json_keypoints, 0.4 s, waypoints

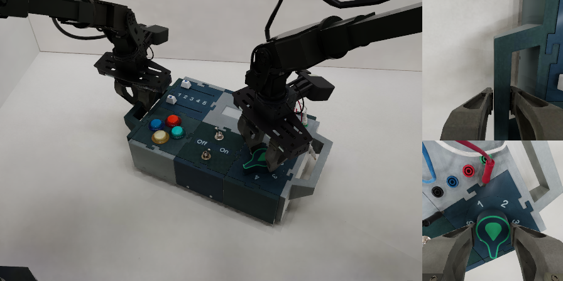R 300 -77 106, -1 0 -100, -83 -56 1, 42. L 463 166 82, 9 -4 -99, -41 -91 0, 14. Camera -129 -13 617, 67 4 -74, 4 -100 -2
{"right": {"points": [301.3, -77.2, 226.1, 326.3, -60.1, 105.9, 274.6, -94.8, 106.4]}, "left": {"points": [451.7, 171.3, 201.4, 456.0, 150.3, 82.0, 470.2, 181.7, 82.0]}}

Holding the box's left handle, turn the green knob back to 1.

{"right": {"points": [301.7, -76.9, 227.2, 320.1, -62.8, 106.9, 281.3, -92.1, 107.4]}, "left": {"points": [451.6, 171.3, 201.3, 459.0, 156.9, 82.0, 467.2, 175.1, 82.0]}}
